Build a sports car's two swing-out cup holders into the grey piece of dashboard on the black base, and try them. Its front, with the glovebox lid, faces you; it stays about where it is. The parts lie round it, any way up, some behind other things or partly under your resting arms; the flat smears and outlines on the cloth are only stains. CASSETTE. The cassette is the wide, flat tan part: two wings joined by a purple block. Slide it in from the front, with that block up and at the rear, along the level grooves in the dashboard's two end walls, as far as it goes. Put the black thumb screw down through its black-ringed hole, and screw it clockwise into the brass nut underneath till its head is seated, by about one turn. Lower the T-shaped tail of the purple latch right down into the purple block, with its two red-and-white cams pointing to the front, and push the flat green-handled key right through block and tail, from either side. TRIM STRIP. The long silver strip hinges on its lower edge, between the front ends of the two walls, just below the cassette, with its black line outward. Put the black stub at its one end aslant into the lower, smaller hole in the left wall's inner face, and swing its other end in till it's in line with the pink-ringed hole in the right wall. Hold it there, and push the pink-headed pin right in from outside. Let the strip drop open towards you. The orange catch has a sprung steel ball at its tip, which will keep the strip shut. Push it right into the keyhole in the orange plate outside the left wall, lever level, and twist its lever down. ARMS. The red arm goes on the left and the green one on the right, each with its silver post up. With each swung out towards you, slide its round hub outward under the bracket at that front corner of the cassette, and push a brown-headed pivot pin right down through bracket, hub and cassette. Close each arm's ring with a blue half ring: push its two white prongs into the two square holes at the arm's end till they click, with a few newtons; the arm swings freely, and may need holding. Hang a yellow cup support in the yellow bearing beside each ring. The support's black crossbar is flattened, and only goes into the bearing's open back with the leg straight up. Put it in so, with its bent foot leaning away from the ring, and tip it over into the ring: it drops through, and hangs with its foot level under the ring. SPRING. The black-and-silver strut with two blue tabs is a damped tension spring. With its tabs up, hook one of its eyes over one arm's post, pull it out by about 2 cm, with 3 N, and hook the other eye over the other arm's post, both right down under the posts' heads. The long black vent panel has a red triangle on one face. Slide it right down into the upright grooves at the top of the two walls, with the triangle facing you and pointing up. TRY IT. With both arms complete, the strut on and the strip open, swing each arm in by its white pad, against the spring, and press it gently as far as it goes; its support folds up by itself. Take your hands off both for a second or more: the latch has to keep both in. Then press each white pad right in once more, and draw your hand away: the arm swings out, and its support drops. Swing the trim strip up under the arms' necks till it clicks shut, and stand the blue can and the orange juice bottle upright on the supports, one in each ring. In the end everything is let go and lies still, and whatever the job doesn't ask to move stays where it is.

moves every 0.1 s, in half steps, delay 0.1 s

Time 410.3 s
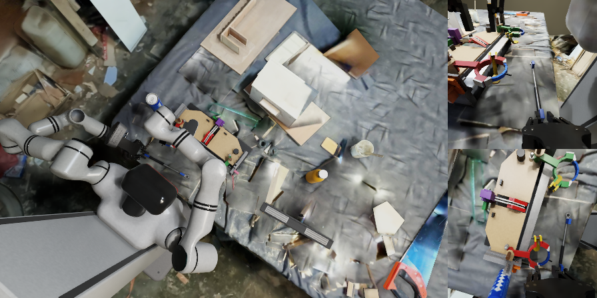C580 R445790312487599508465503406031e494715270 L415826298563570467453500412021e329739297

L508510497
L510510496
L509510499
L504506500500500500479
L501502502500500500479
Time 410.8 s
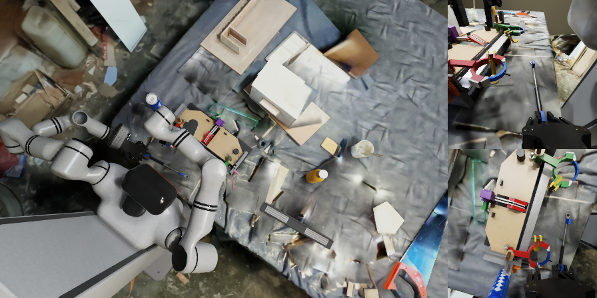C580 R445790312487599508465503406031e494715270 L417828297563570467453500412016e330741298

L501500502500500500489
L501500502500500500492
L501500502503500501492
L500500500501500502492
hold
